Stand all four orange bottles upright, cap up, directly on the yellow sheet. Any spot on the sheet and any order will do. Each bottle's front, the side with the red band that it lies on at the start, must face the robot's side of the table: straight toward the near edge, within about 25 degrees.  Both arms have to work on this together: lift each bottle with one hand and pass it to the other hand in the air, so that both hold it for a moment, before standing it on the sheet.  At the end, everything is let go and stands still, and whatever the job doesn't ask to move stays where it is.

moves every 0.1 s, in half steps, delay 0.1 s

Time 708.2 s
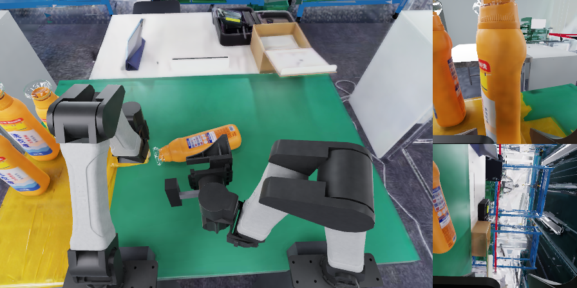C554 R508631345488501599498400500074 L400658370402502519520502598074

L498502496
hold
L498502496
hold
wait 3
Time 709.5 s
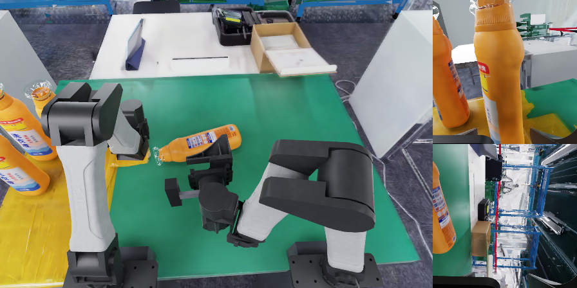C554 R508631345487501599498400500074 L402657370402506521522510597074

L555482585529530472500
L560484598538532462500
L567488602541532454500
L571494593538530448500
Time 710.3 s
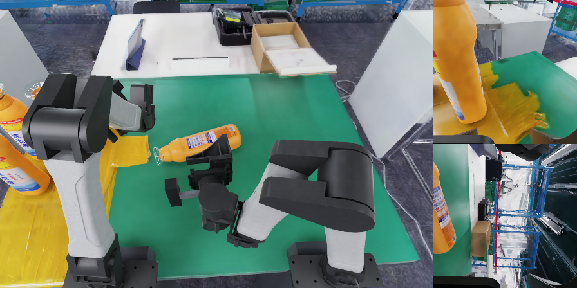C554 R508631345487501599498400500074 L416659382416537541541494591074

L583496549525508437500
L585494539522502436500
L585494530518498436500
L585490524516492436500
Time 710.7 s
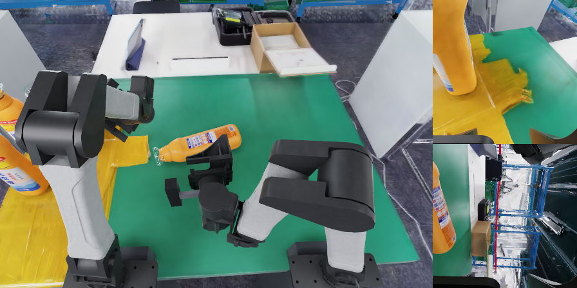C554 R508631345487501599498400500074 L426661382430558542538481590074

L583488520514490437500
L583484516512486438500
L581484510510484439500
L579480507507480440500
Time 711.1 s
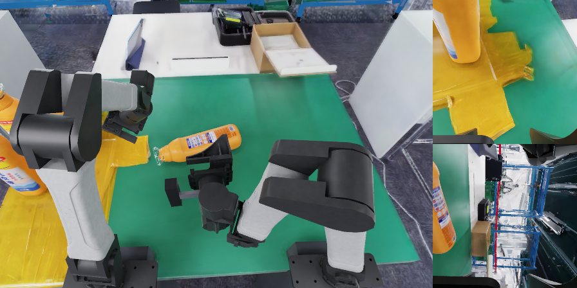C554 R508631345487501599498400500074 L435662379445576536526474593074

L578480503505476441500
L577478501502474445500
L574476498500472445500
L573476497499470448500
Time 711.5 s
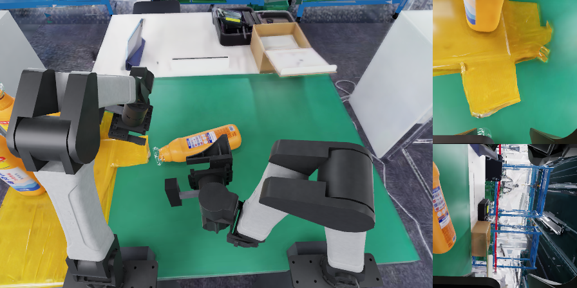C554 R508631345487501599498400500074 L444662374462589525507476597074

L571476497497468449500
L568478496496466451500
L566482495494464452500
L561494495492466458500
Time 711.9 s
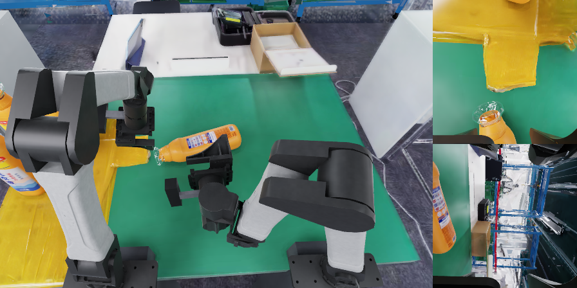C554 R508631345487501599498400500074 L452661368478597513487484598074

L554502498494468461500
L542504506496476471500
L533514510497484479500
L527522512498490486500
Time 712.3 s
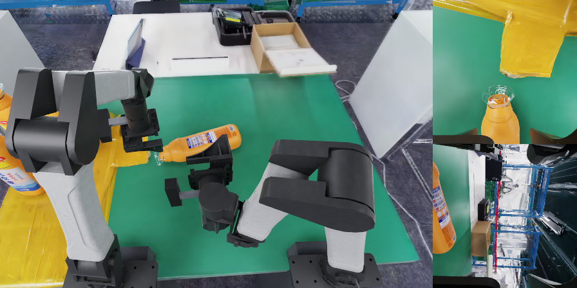C554 R508631345487501599498400500074 L458661366491599508472490596074

L525530511497494488500
L522536510496496491500
L520540506494496492500
L522538506494498492500
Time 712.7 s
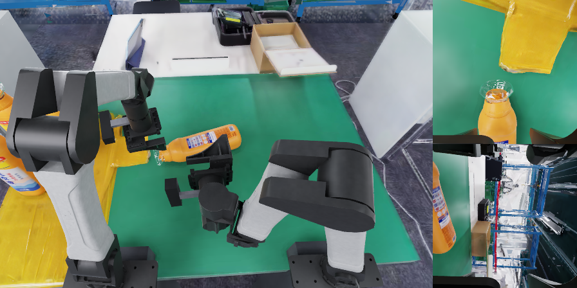C554 R508631345487501599498400500074 L459661368495599509469490594074

L524536509494498492500
L526534508495500493500
L522532510495500493500
L518524512498500495500
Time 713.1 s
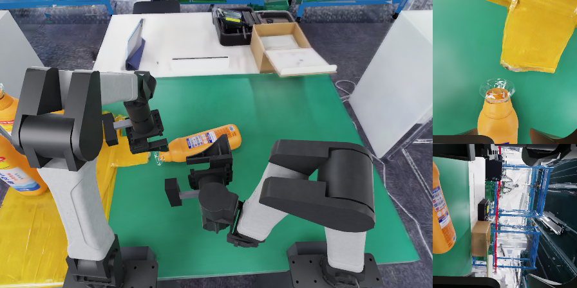C554 R508631344487501599498400500074 L461663368496600508468491594074

L514522511
L514520511
L513520510
L513520510
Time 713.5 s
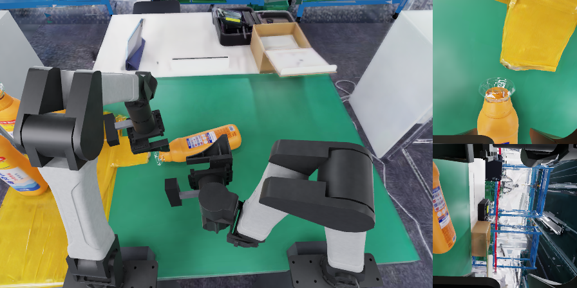C554 R508631344487501599498400500074 L461664368497600508469491595074

L513520510
L513520510
L513520510
L513520510
L512516508
L508504509
L504498509
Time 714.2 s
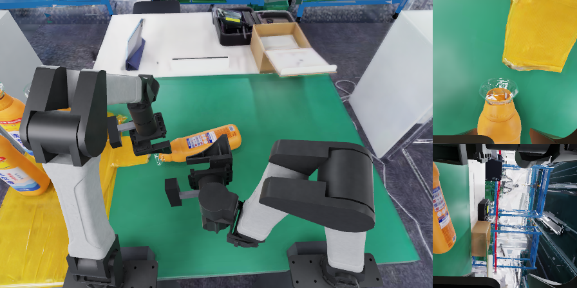C554 R508631344487501599498400500074 L463667368498600506468494595074

L502496510
L501498506
L501498506
L501498506
L501500506
L501498506
L501498506
L501500506
L501500506
L501498506
L501498506
L501500506
L501500506
L503514503497500499500
L506528499495500498500
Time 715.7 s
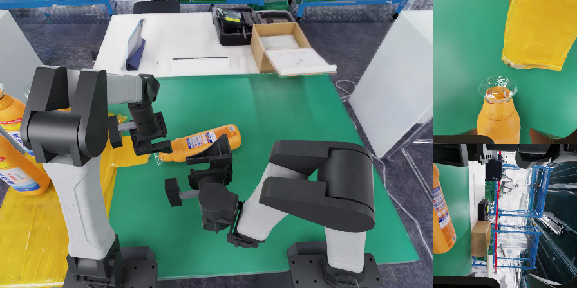C554 R508631344487501599498400500074 L463666369499600506468493595074

L507544497490500498500
L508550494490500498500
L505550498491500500500
L503546503
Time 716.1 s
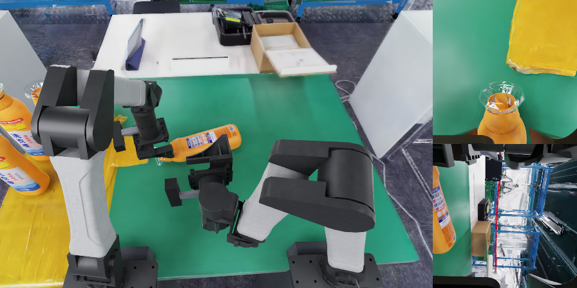C554 R508631344487501599498400500074 L464673368499600501468499595074

L502542504
L502538504498500501500
L501534497496500500500
L500532496
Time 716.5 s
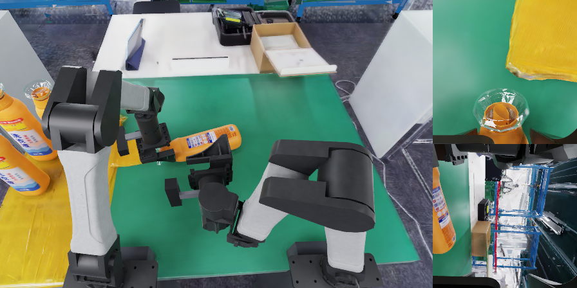C554 R508631344487501599498400500074 L464680368499600500468500595074

L499520498
L499510498
R483502501 L499504498498500501460
R467506499501498502500 L499504498498500501460
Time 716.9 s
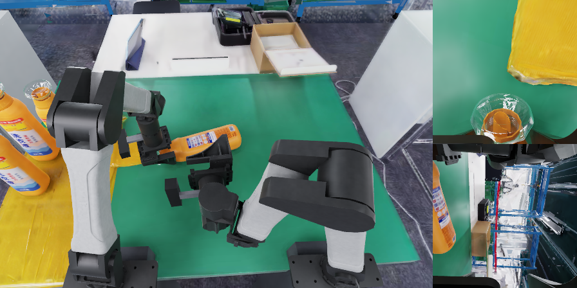C554 R508631344487501599498400500074 L464683368500600499468501595068

R438512499501494502500 L499504498498500501460
R416524498499492498500 L497504499498500501460
R425530498500494496500 L497504499498500501460
R425534498500494496500 L497492499498500501460
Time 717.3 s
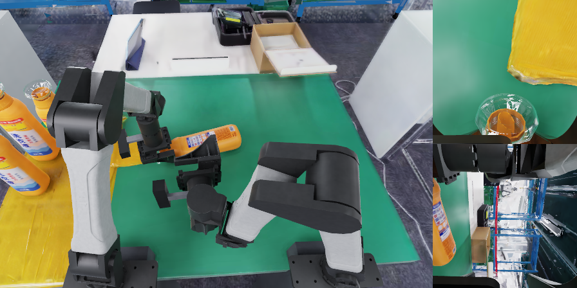C554 R499631344484499599500400500074 L464683368500600499468501595061

R422538497499494494500 L499478498
R416538498498494495500 L499468503
R420540502498496495500 L495440509
R429542507 L492414517506502499490
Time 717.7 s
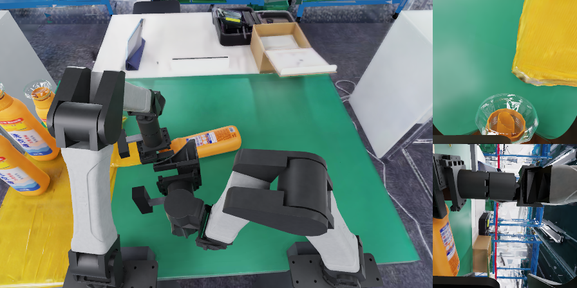C554 R487635343480500598499400500074 L464682366499600495468505595061

R439542509499498498500 L491400524511502500490
R458536518 L481386530517504499490
R473528529 L470382526517506499490
R480522539 L462382517515506500490
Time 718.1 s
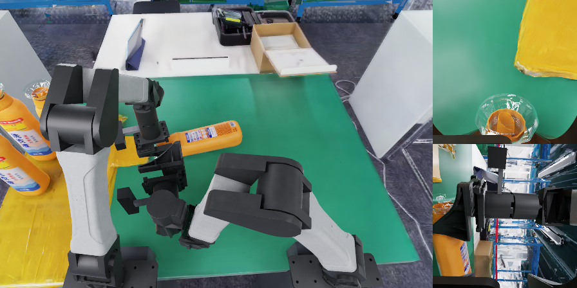C554 R478638344480500598500400500074 L464672366499600493469507595061

R485522535 L463410516515504500490
R488524533 L456414510515506500490
R488524527 L450412500512508501490
R485524526 L438402494512510501490
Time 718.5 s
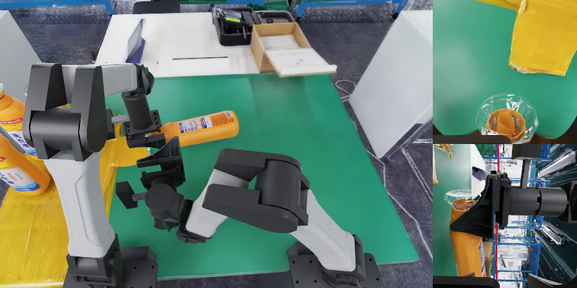C554 R477638348480499598500400499074 L459661366500600494470506595061

R488524523 L450414506516508502490
R491524519 L448420501516510502490
R491526515 L449428489513512501490
R491526515 L447432484512512501490
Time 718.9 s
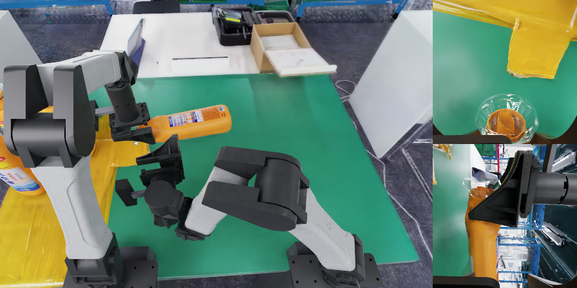C554 R477638349479499598500400499074 L453652364500600496473504596060

R493526514 L454438490512510501490
R493526514 L460450489512510501490
R493526514 L463462490512510501490
R493526514 L462468488510508502490
